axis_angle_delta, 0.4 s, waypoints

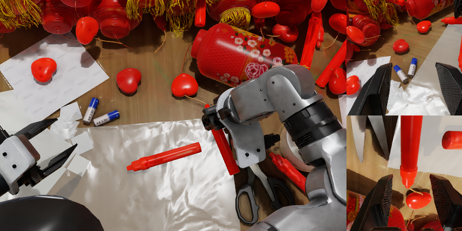R 254 -210 43, 18 19 -96, -21 97 15, 40. L 249 47 122, 53 -77 -36, -85 -47 -24, 46. Camera 42 -97 751, 31 -5 -95, -18 -98 -1

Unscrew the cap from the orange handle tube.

right position: 1.6 0.8 -3.0; rotation: 0.44 -0.63 -0.64 0.8; gripper: 4.1
left position: 0.0 0.0 0.0; rotation: 0.16 -0.92 -0.35 0.1; gripper: 4.5
